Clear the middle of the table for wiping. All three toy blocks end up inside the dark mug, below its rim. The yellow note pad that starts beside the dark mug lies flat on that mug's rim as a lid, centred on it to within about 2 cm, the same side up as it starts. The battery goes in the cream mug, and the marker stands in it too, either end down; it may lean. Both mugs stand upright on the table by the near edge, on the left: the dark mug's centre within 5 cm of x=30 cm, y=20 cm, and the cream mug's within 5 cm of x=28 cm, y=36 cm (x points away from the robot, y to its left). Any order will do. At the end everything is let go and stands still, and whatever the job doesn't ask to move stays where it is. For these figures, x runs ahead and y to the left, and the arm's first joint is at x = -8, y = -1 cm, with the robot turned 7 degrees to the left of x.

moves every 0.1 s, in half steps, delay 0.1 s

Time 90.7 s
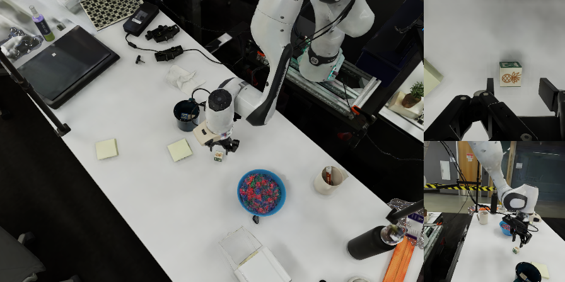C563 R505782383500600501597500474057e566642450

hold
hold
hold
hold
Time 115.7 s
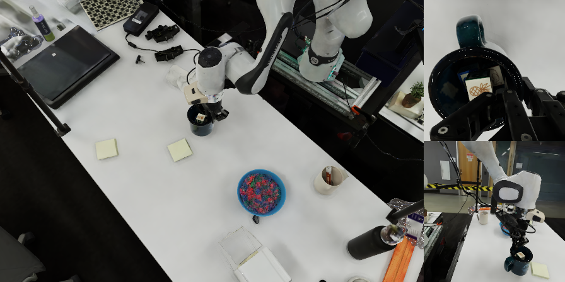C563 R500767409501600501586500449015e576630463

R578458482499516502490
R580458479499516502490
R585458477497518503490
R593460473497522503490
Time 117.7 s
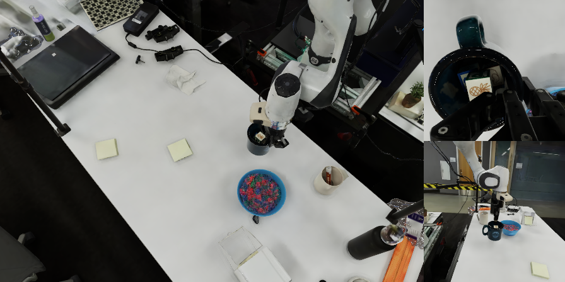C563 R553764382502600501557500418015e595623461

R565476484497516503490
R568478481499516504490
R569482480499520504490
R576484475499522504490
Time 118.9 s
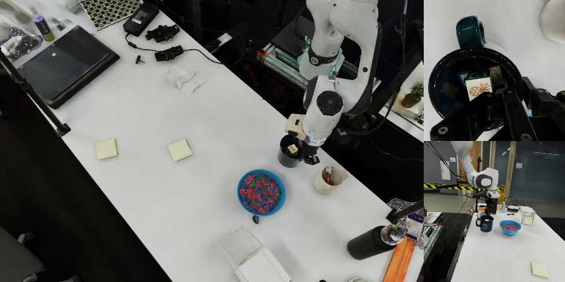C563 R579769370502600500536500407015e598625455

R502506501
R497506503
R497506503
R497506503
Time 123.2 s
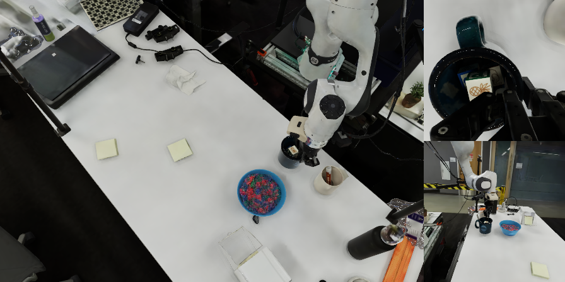C563 R579773371500600502534502406015e596626453

R501532490
R499534489
R500534487
R500528487
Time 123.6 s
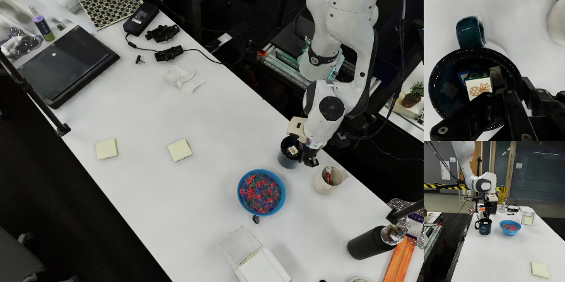C563 R579775371499600502534502406015e595627452

R500522487
R499518486
R499514486
R499514486
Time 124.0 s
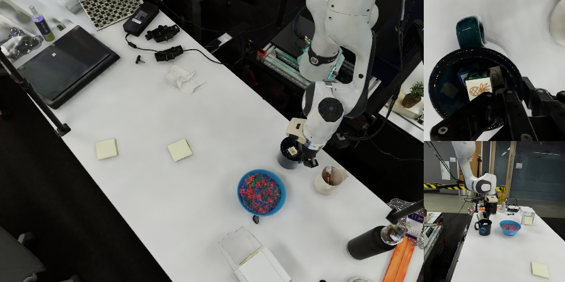C563 R579776372500600502534502406015e594627451

R499514486
R499514486
R499514486
R500514487
R501510490
R499506492
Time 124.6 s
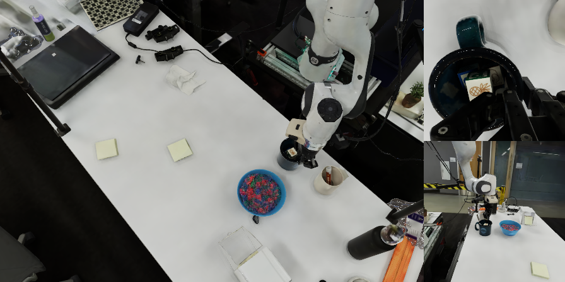C563 R579778371500600501534501406015e594628450

R499502492
R499502492
R499502492
R498502493
R498502496
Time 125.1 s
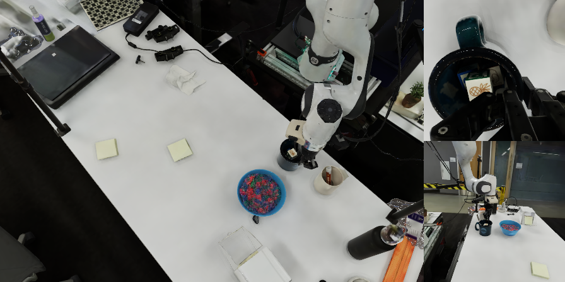C563 R579778370500600500534500406015e594628450

hold
hold
hold
R500502500500500500525
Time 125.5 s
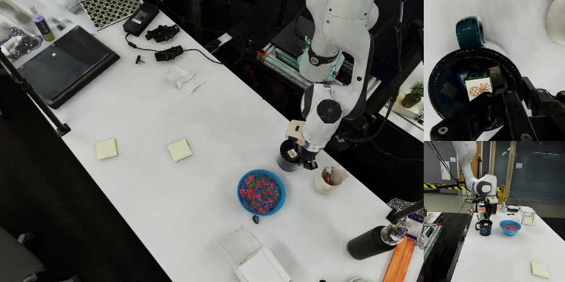C563 R579778370500600500534500406015e593628449

R500502500500500500525
R500502500500500500525
R503504505500500500515
R504506508501500498506
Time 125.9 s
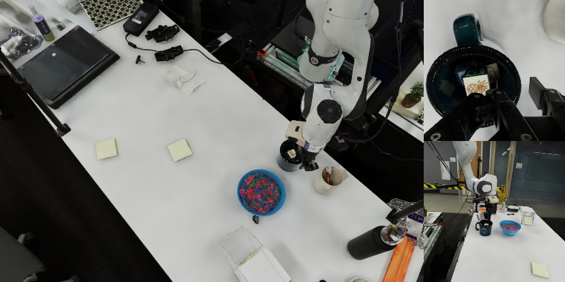C563 R579777368500600499535500406041e593628449

R505506509
R504506511
R504506511
R504506511
R504506511
R504506511
R504506511
R505484512
R505462512
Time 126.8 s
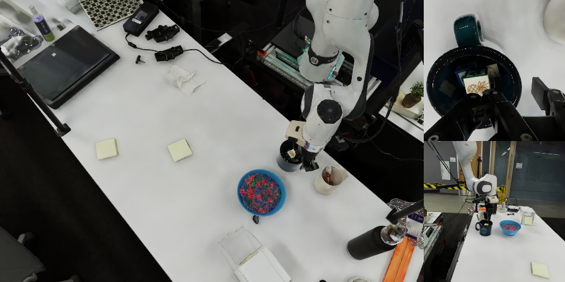C563 R579777369500600500534500406041e594628450

R498434514
R492410519
R461418528
R435436534502494501500
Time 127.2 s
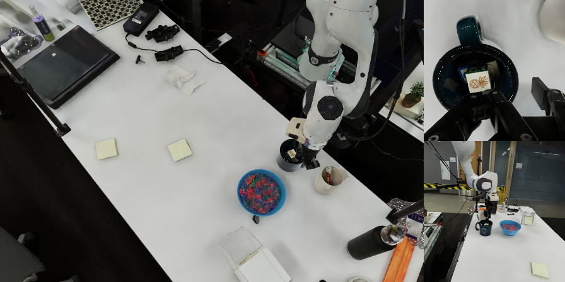C563 R578769369501600500533499406041e596626454

R421458538502494501500
R412480536503494500500
R409492534
R409498528503494497500
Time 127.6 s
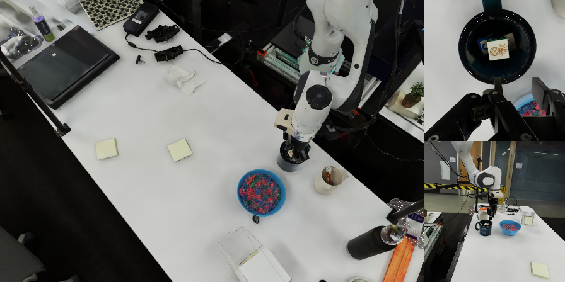C563 R564765374499600500534500406041e597624458

R433496517503494497500
R431500510501494496540
R428504505501494496540
R415508507501494496540
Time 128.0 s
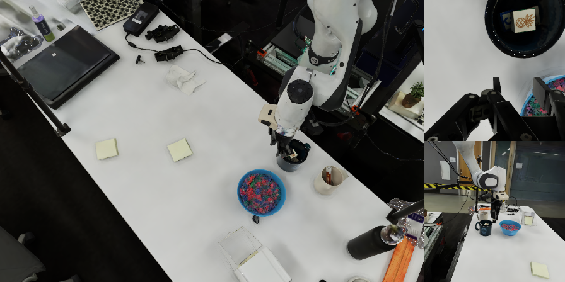C563 R553765377498600500536500407053e594624459

R429508503501496496534
R425510505501496496525
R421510504503494497515
R412512505503494497505
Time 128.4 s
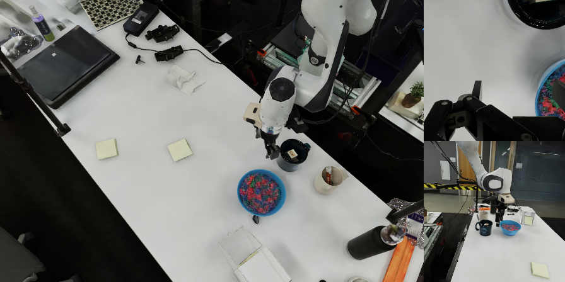C563 R542766379499600499536500407088e589626458

R426510504503494497500
R422512505503494497500
R420512506503492497500
R408514507503492497500
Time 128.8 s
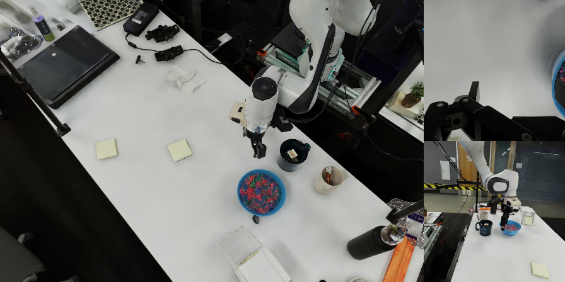C563 R531768381499600499537500407088e584628456

R424512504503494497500
R420514506503494497500
R417516506501492498500
R407516508501492498500
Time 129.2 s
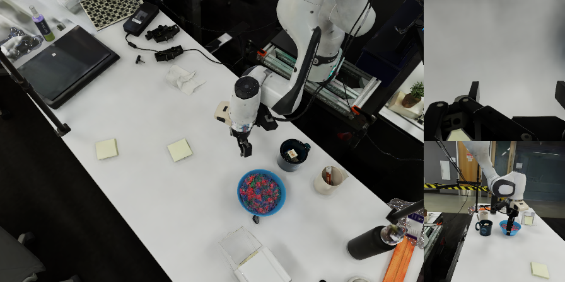C563 R519770383499600499537500407088e579631455

R422514505503492497500
R420516506503494497500
R415516505503492497500
R405518507503492497500
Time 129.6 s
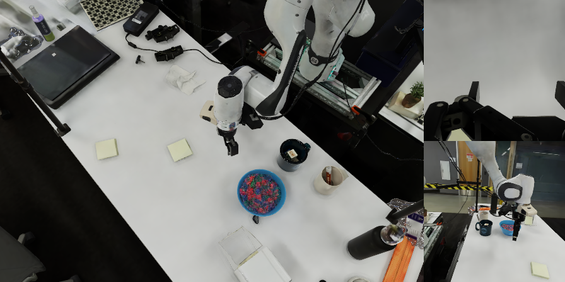C563 R509771385499600499538500408088e574634454

R422516505503494497500
R418518507501494498500
R417522506501492498500
R407522508501492498500
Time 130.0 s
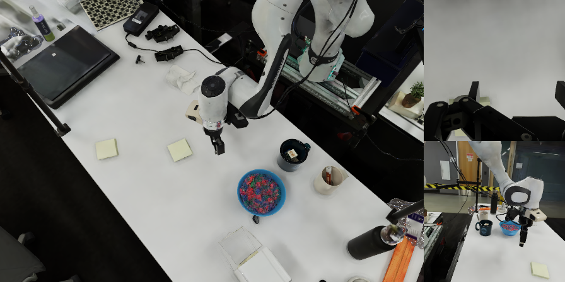C563 R496774387499600499539500408088e567639453

R422520505503494497500
R420522506503494497500
R415524505503492497500
R407528505501492498500
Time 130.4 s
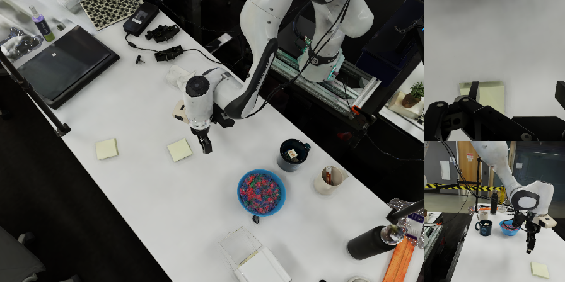C563 R485776389499600500540500408088e561644452

R421524504501494498500
R422534505501494498500
R424542504503492497500
R424546504503492497500
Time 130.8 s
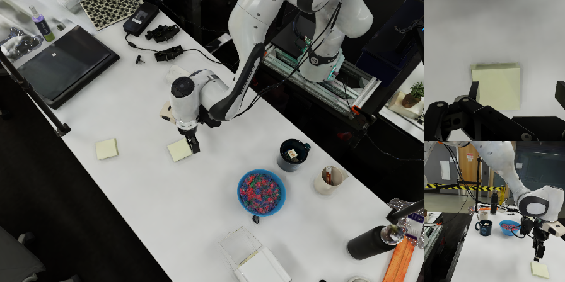C563 R474780391499600500541500409088e555651451

R442536501503494497500
R459542499500494497500
R474542497500494497500
R483542496501494498500
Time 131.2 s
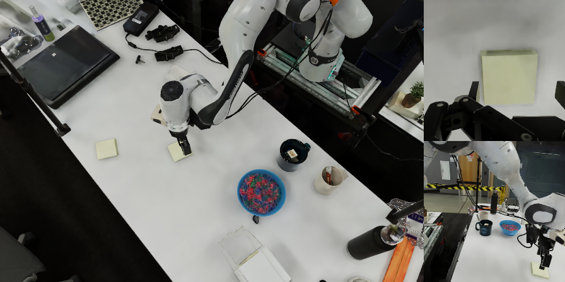C563 R468786392500600500542500409088e551657450

R485536496
R485532496
R485526496
R485524496
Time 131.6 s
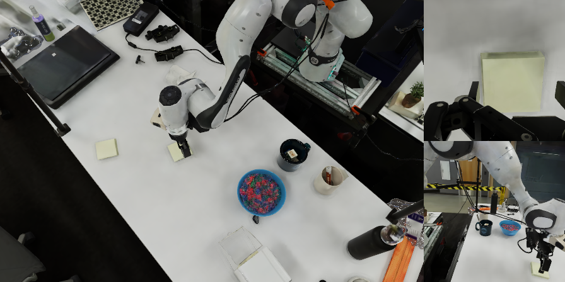C563 R468791392501600501542500409088e549661449

R485524496
R487524494
R487524494
R487518494
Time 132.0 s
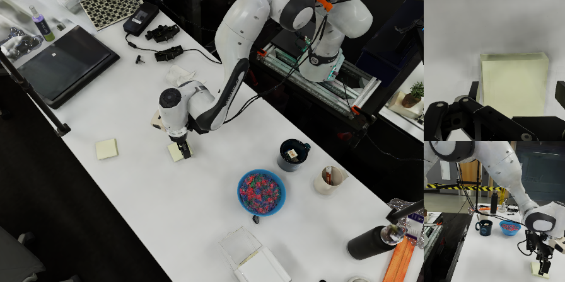C563 R467794392501600501542500409088e548663449

R487512494
R488508495
R488504495
R490504497
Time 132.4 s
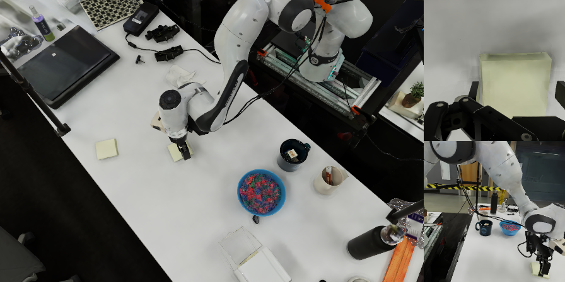C563 R467795392501600501543500410088e548664449

R491504498
R494504498
R494504498
R494502498
R494502498
R494502498
R494502498
R494502498
R494504498
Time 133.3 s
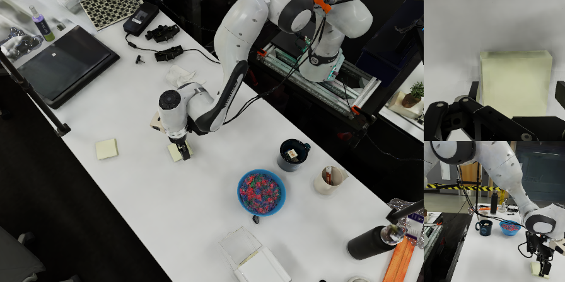C563 R466795391500600501543500410088e547664448

R496504499
hold
hold
hold
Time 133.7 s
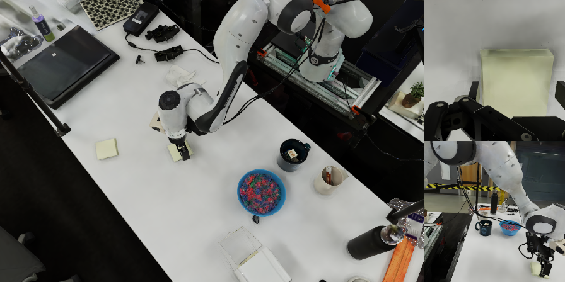C563 R466796391500600501544500410088e547665448

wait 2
R500504500
R503508500
R503512500
R503514500
R500516500
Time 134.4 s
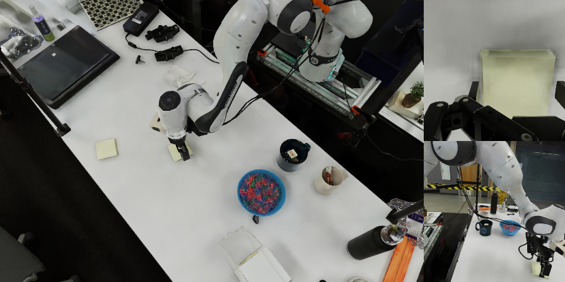C563 R466797391500600500544500410088e547665448

R500516500
R500510500
R500506500
hold
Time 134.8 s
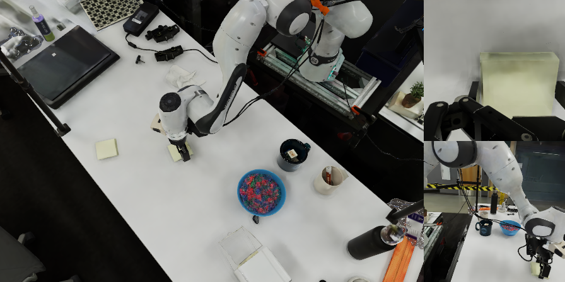C563 R466799391500600500544500410088e547666448

hold
hold
R501498498500500500476
R501500498500500500476
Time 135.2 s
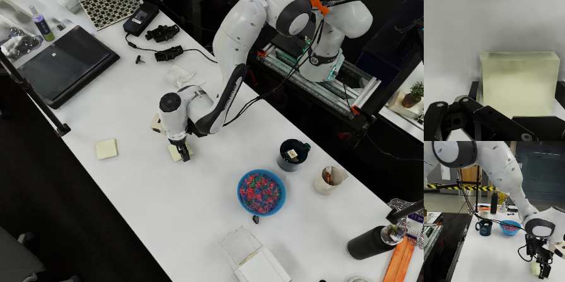C563 R466799391500600500544500410085e546667448

R501500498500500500480
R503502503501500498485
R503502503501500498485
R502500501500500500485
R502500501
R502500501
R502502501
R502502501
R503478503
R506456502
R538430498
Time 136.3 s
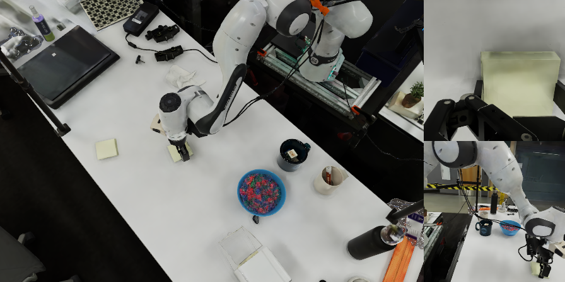C563 R466798391499600500544500410080e547665448

R572408498
R603410498
R624420502
R631432506501504496490
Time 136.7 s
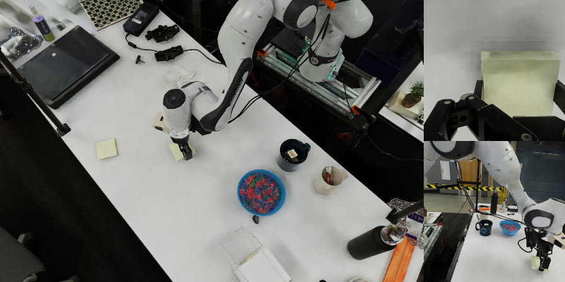C563 R472788388498600500546501411080e552658448

R608450512501506496490
R603456514500506497490
R605458512500506497490
R613456509498506499490
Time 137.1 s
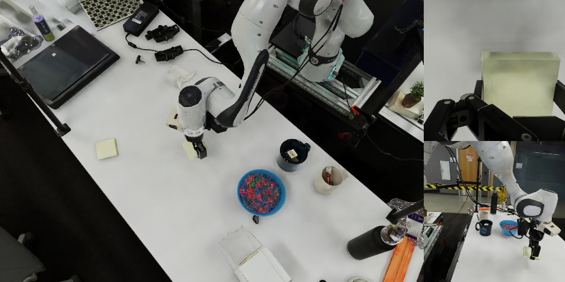C563 R485783387499600501547501412080e559649449

R597460508498506499490
R600458508498506499490
R603456508498506499490
R610456509498508499490
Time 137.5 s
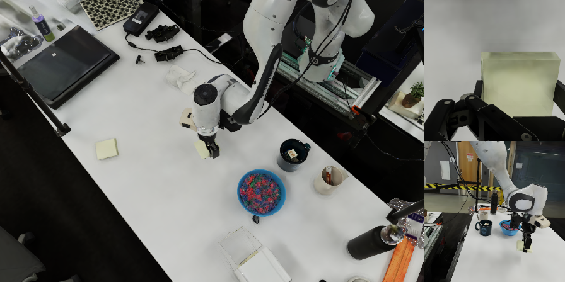C563 R496779386499600501547501412080e565642450

R594460509498508499490
R599460510498508499490
R602460510498506499490
R610458509498506499490
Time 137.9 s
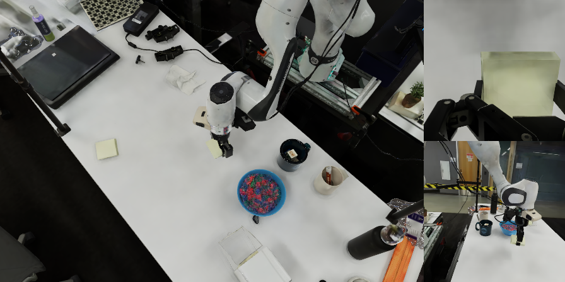C563 R508775385499600501547501412080e571637452

R594464509498508499490
R597462508498508499490
R600460508498508499490
R607460506498508499490
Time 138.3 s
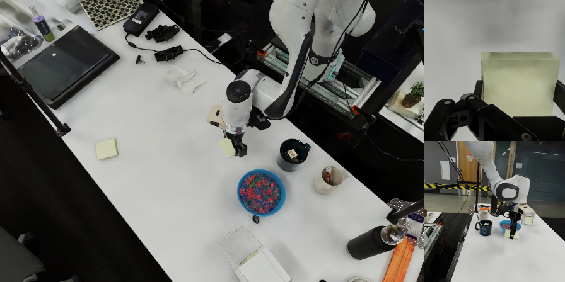C563 R519772383500600501547501412080e578632454

R590464508498508499490
R593464510498506499490
R596464510497506500490
R606464511498508499490
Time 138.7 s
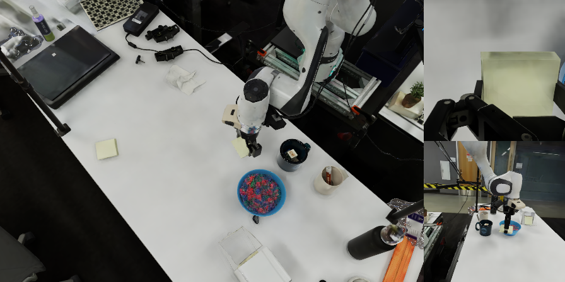C563 R531769382500600501547501412080e584629456

R589468512498508499490
R592468512497508500490
R593468513497508500490
R603466511498508499490
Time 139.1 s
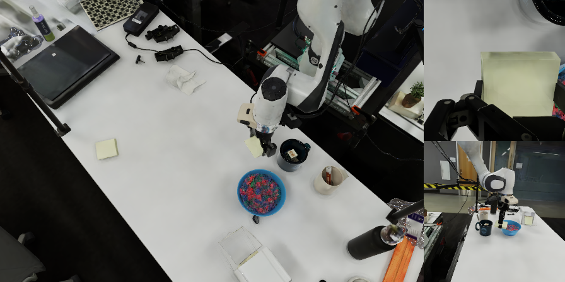C563 R543765381500600501547501412080e590625458

R586470512500508500490
R589472512500506500490
R592472515500506500490
R601474514500508500490
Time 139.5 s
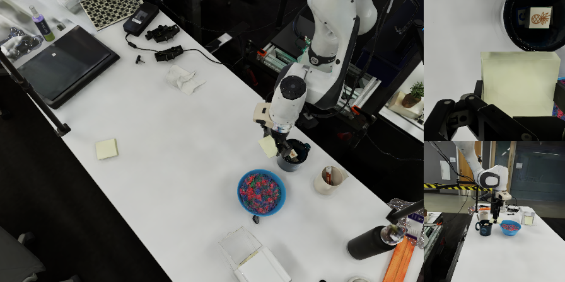C563 R555763379500600500547500412080e596623461

R584476515500508500490
R580488517500508500490
R571498518500508500490
R565506518500508500490
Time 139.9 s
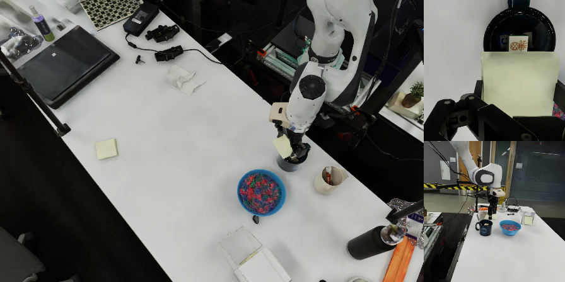C563 R566762378500600500547500412080e601622463

R558510515500508500490
R548506514500508500490
R532510514500506500490
R520512514500506500490
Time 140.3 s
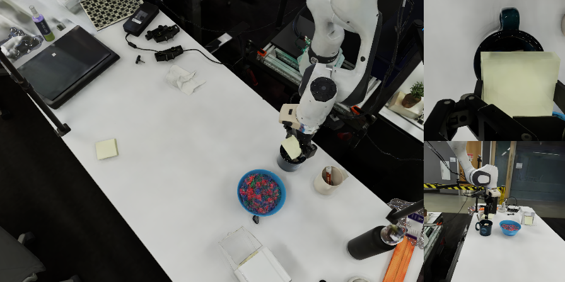C563 R573764378500600501547501412080e602622463

R511516515500506500490
R508520512500506500490
R507522511500506500490
R507524511500506500490
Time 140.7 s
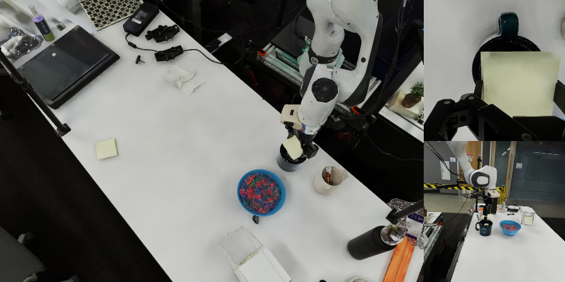C563 R574766378501600500547500412080e602622462

R504520511
R504514511
R503508513
R501504511
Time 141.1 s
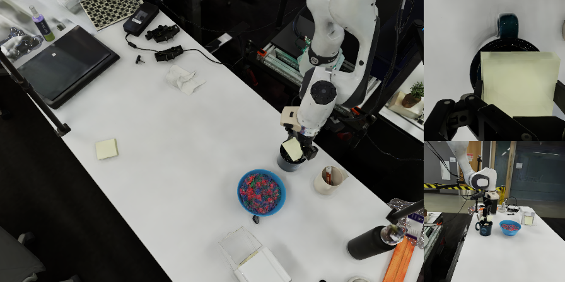C563 R575768378501600500547500411080e600623460

R501502511500506503490
R500502513500506503490
R500502513
R501502514
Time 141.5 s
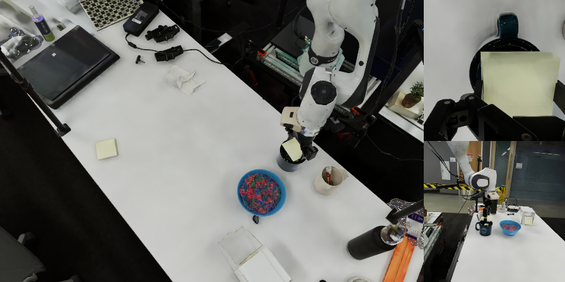C563 R574768378501600500546500411080e600623460

R503502513
R503502513
R503502513
R503502513
R503502513
R501500511
R501498508
